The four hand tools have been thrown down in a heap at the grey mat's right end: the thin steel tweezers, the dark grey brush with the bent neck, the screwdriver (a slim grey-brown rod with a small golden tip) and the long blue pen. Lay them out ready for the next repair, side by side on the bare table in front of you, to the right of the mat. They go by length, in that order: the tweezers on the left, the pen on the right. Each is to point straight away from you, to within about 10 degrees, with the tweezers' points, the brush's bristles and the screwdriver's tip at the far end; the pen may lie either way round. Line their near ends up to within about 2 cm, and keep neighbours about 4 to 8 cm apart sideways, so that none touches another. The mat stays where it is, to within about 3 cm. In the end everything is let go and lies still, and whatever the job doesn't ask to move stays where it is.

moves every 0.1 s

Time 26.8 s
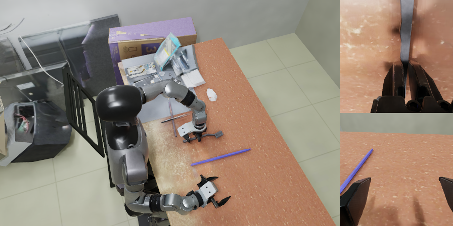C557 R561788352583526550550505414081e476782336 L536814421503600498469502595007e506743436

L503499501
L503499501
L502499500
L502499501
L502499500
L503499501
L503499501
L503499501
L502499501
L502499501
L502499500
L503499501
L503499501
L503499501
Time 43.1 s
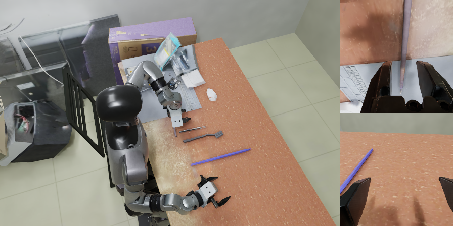C557 R561788352583526550550505414081e476782336 L509804443498599517402501483027e482740459

L498512500
L498517501
L500519502
L500518502
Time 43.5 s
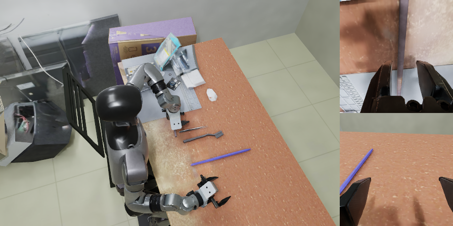C557 R561788352583526550550505414081e476782336 L508810442497599516402500482027e483743458

L502516502
L502511503
L502508503
L501504503501500500473
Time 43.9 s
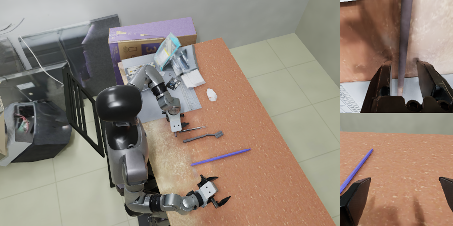C557 R561788352583526550550505414081e476782336 L508814442497599516402500482027e483746458

L501502502500500500473
L502502501500501499486
L501502501500501499494
L501502501501501499494
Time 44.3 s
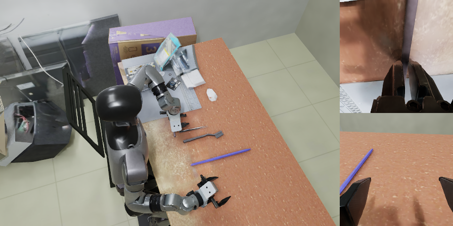C557 R561788352583526550550505414081e476782336 L508814442497599516402499482007e483746458

L501502501501501499494
L501496502
L501491502
L500482501
L500476501
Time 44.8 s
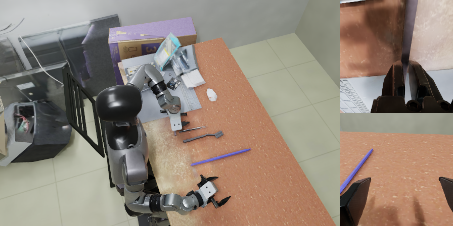C557 R561788352583526550550505414081e476782336 L509810443499599516401502483007e483744458

L499483501
L499492500
hold
L500499502
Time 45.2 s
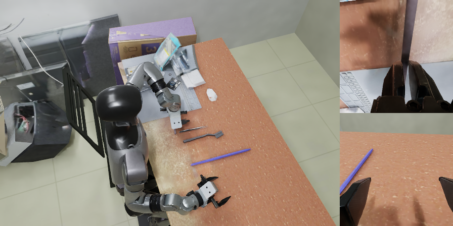C557 R561788352583526550550505414081e476782336 L509807443499599517401502483007e483741458

L501499502
L501499502
L501499502
L501499502
L500499502
L501499502
L501499502
L501499502
L501499502
L501499502
L501499502
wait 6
L504498497500503500494
L508497494500507500494
L515497489499514500494
L521498484499520500494
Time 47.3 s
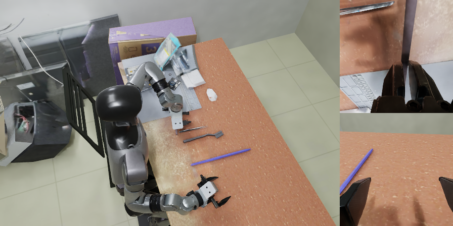C557 R561788352583526550550505414081e476782336 L511806441500599516401501490007e484741458

L525498482500523500494
L525498482500523500494
L524498483500523500494
L524498482500523500494
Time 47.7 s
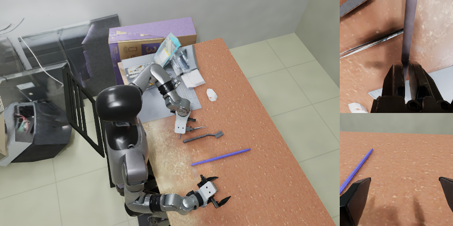C557 R561788352583526550550505414081e476782336 L521805434504599514402501520007e491740454

L524498482500523499494
L524498481500523499494
L522498482500523499494
L522498481500524499494
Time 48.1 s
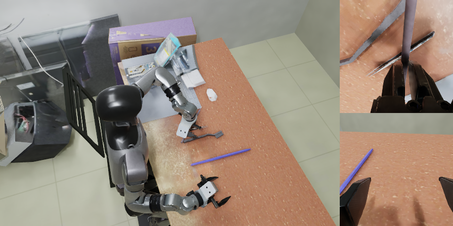C557 R561788352583526550550505414081e476782336 L528804428508599511410502543007e496739450

L521498481500523499494
L521499480501523499494
L520499480501523499494
L519499480501523499494e511506485
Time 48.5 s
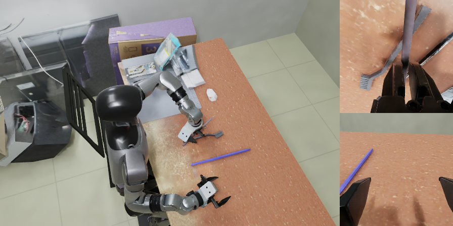C557 R561788352583526550550505414081e476782336 L535805420511599508428502569007e501740444

L518499480500523499494e510506485
L519499479499523498494
L518499479499523498494
L517499479500523498494
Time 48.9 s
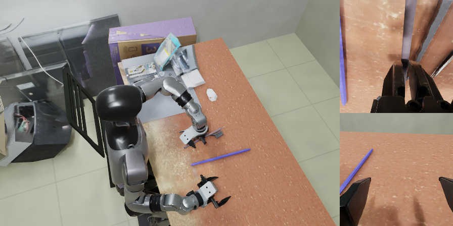C557 R561788352583526550550505414081e476782336 L540805413513599504449503586007e505742438

L515502481500521498494
L514504483500519498494
L511508489500514499494
L508510493501510499494
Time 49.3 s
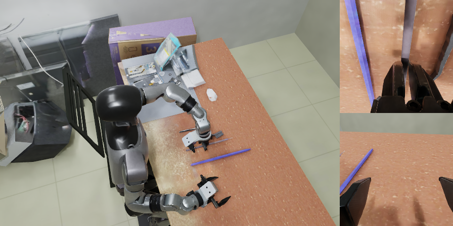C557 R561788352583526550550505414081e476782336 L544807407515599500469504595007e508743431

L506509497501505499494
L503509499
L502508500
L501509500
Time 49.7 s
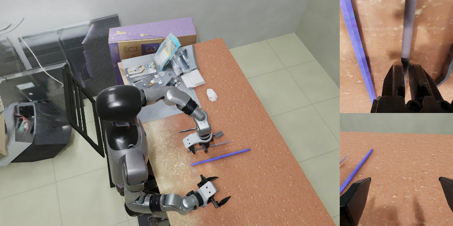C557 R561788352583526550550505414081e476782336 L545810407515599500472504596007e508745429

L501508500
L501508500
L501508500
L501506499
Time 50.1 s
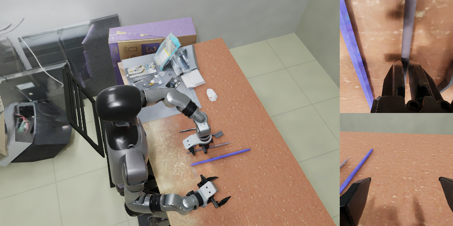C557 R561788352583526550550505414081e476782336 L545813407516599500472504596007e508747428

L501503500
hold
hold
hold
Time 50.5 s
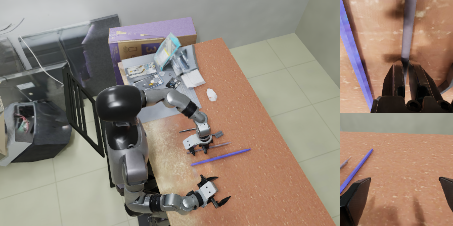C557 R561788352583526550550505414081e476782336 L545814407516599500472504596007e508747428

L500500499500501500522
L500500499500501500522
L500500499500500500516
hold
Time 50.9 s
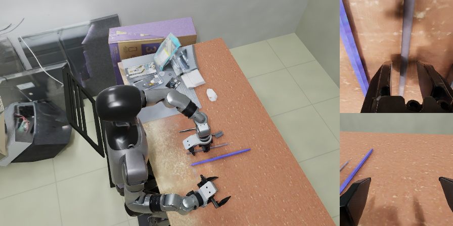C557 R561788352583526550550505414081e476782336 L545814407515599500472504596027e508747428

hold
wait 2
L500490500
L500479500
L496472506
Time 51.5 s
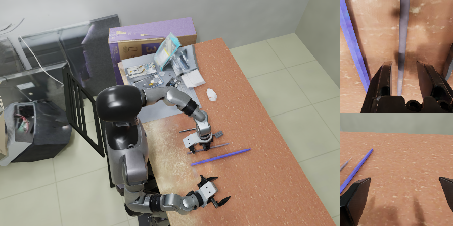C557 R561788352583526550550505414081e476782336 L545811407516599501473503596027e508746429

L491470513
L483468527498501501540
L477466534498502501540
L478473529498502501540
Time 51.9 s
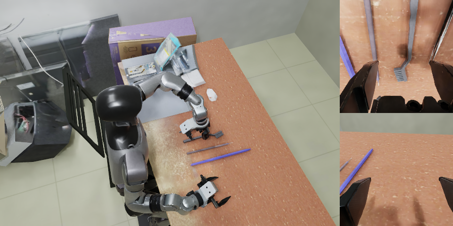C557 R561788352583526550550505414081e476782336 L540799421516599503470503595066e503736442

L482482516498503501521
L488488508498503500509
L493489508
L495490507
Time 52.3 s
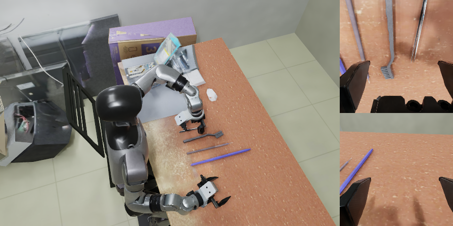C557 R561788352583526550550505414081e476782336 L536795426515599502471503596080e498733448

L497493504e494501507
L498494503e494502506
L498494503
L498493505
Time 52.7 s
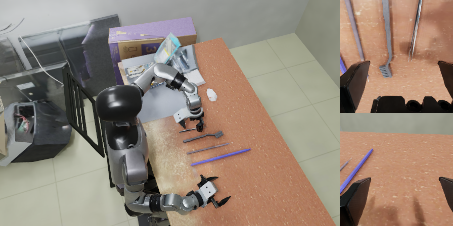C557 R561788352583526550550505414081e476782336 L535793427515599500472504596080e496733450

L497494506
L498494505
L500494502
L501496500
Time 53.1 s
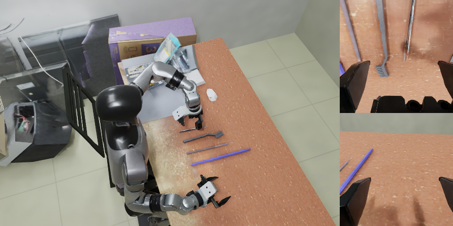C557 R561788352583526550550505414081e476782336 L533792429515599500472504596080e494732451

L501497499
L501497499
L501497499
L502497499
L502497499
L502497499
L501497499
L501497499
L501498499
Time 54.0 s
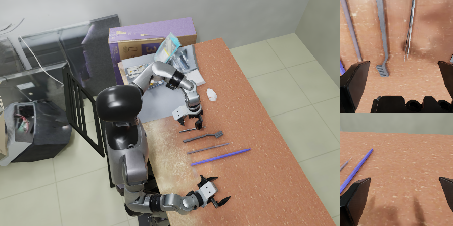C557 R561788352583526550550505414081e476782336 L533792429515599500472504596080e494732451

L502498500
L502498500
L501498499
L501498499
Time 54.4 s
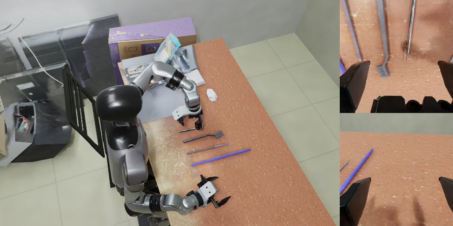C557 R561788352583526550550505414081e476782336 L533792429515599500472504596080e494732451

L501498499
L501498500
L501498500
L501498500
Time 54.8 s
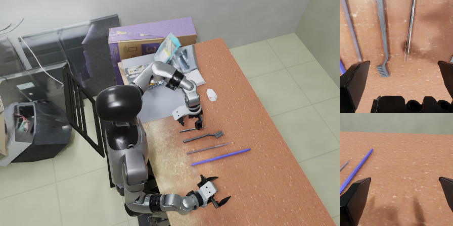C557 R561788352583526550550505414081e476782336 L533792429515599500472504596080e494732451

L501498499
L502498499
L502498500
L501498500
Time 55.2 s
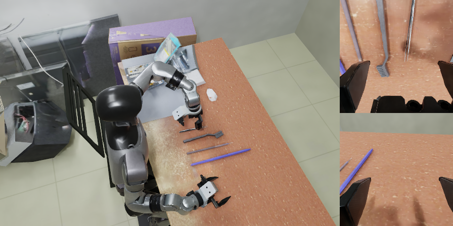C557 R561788352583526550550505414081e476782336 L533792429515599500472504596080e494732451

L501498499
L501498499
L501498499
L501498500
L502498500
L502498500
L501498500
L501498499
L501498499
L501498499
L501498500
L501498500
done
